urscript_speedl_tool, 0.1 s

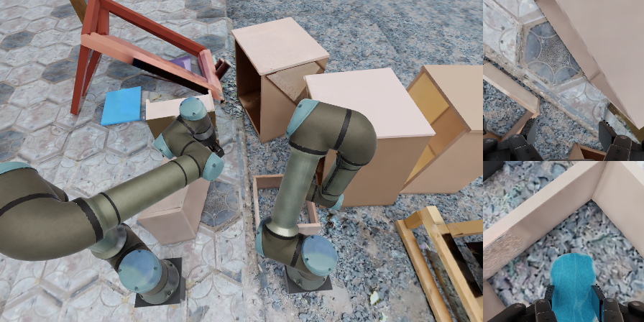R 219 1198 544, -10 98 -14, -82 0 57, 43. L -128 836 625, 9 97 23, -69 -11 71, 74. Camera 1308, -1 83 56, 100 1 0

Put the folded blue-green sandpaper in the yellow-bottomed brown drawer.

speedl(in_tool([-0.039, -0.002, 0.200, 0.00, 0.00, 0.00]), a=5) # right
rq_move(127) # right
speedl(in_tool([-0.153, -0.082, 0.164, 0.14, 0.13, 0.57]), a=5) # left
rq_move(56) # left
